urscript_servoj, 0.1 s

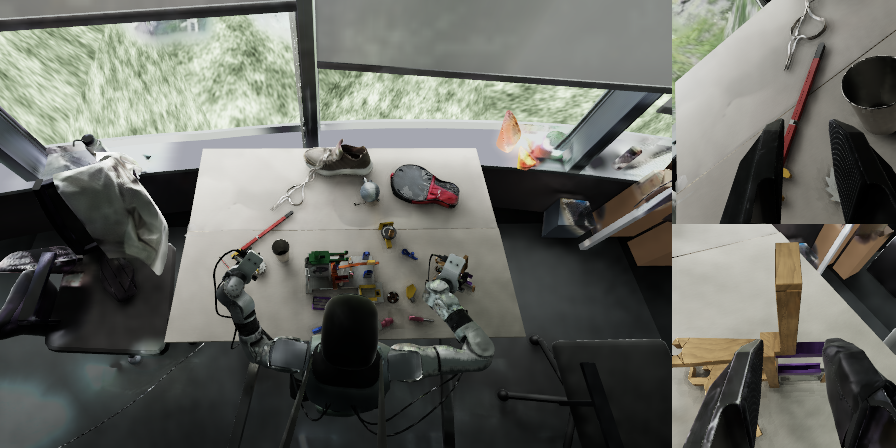R joints -31 -85 38 -18 99 10 -69, 304 -351 125, 62 -64 -46, -55 -77 33, 33. L joints -16 31 42 -23 22 34 -71, 303 300 153, 89 -14 -43, -36 -81 -47, 24. Camera -92 37 1154, 46 1 -89, 7 -100 2
servoj([-0.5449, -1.4830, 0.6549, -0.3075, 1.7293, 0.1774, -1.2105]) # right
rq_move(153) # right
servoj([-0.2804, 0.5440, 0.7306, -0.4041, 0.3909, 0.5898, -1.2344]) # left
rq_move(181) # left

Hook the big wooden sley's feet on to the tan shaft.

servoj([-0.5257, -1.4457, 0.5956, -0.2646, 1.7136, 0.2350, -1.1923]) # right
rq_move(154) # right
rq_move(180) # left
